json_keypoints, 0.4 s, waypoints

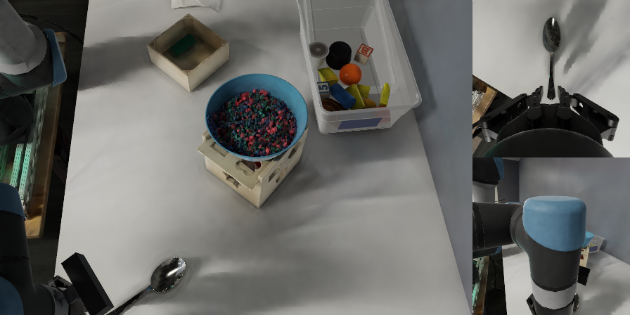R 303 -494 61, 13 9 -99, 54 -84 -1, 34. Camera 542 -604 841, 2 45 -89, 100 -6 -1
{"arm": {"points": [287.7, -505.3, 179.3, 288.6, -471.6, 61.0, 317.9, -517.1, 60.6]}}

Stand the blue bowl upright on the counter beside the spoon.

{"arm": {"points": [288.8, -505.3, 236.2, 290.0, -472.5, 117.7, 319.4, -518.0, 117.7]}}
